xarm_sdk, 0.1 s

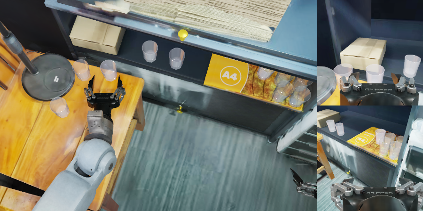R 295 -339 128, 78 19 -60, 26 -97 2, 104. L 613 201 86, 92 -8 -38, -9 -100 0, 74. Camera 124 84 1196, 33 -3 -95, -9 -100 0
right.set_servo_cartesian([295.3, -339.4, 128.0, 177.7, -53.3, 16.8])
right.set_gripper_position(850)
left.set_servo_cartesian([612.5, 201.2, 85.6, -179.6, -67.8, -5.6])
left.set_gripper_position(606)

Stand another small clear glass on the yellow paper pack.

left.set_servo_cartesian([613.8, 201.2, 86.1, -180.1, -67.9, -5.0])
left.set_gripper_position(616)
